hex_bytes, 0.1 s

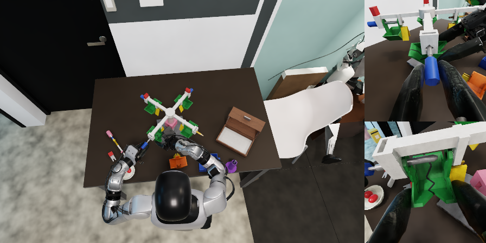R -102 1038 438, -71 50 50, 58 1 81, 52. L -176 1007 382, 56 26 79, 82 1 -58, 16. Camera 1198, 1 89 45, 100 -1 0

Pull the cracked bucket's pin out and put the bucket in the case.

800800800800800800D717DF7FF78A800800800FFF
